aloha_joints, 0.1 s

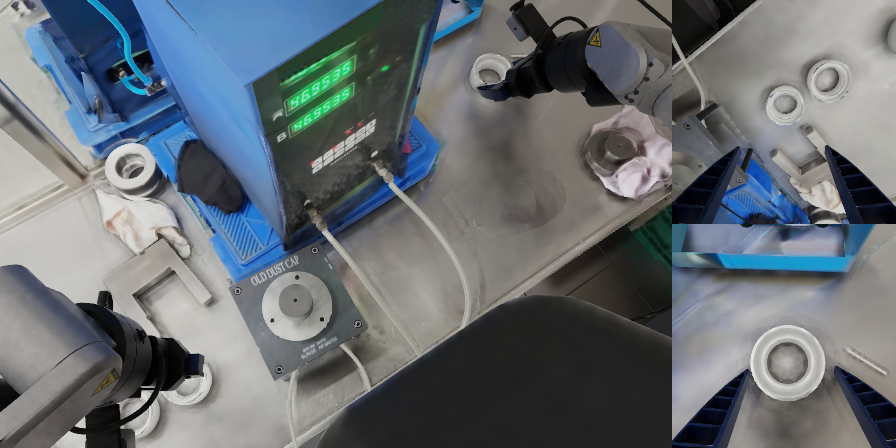R joints -25 -65 20 -53 88 -43 55, 469 -547 27, 57 5 -82, 9 -100 0, 85. L joints -97 73 -90 -123 -84 -70 50, 305 176 161, 0 0 -100, 50 87 0, 85. Camera 140 17 860, 29 -18 -94, -54 -84 0
[-1.695, 1.282, -1.568, -2.150, -1.470, -1.228, 0.876, 0.83, -0.429, -1.137, 0.350, -0.928, 1.532, -0.746, 0.959, 0.83]

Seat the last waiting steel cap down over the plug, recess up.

[-1.695, 1.282, -1.568, -2.150, -1.470, -1.229, 0.876, 0.84, -0.517, -1.083, 0.367, -0.811, 1.539, -0.766, 0.902, 0.84]
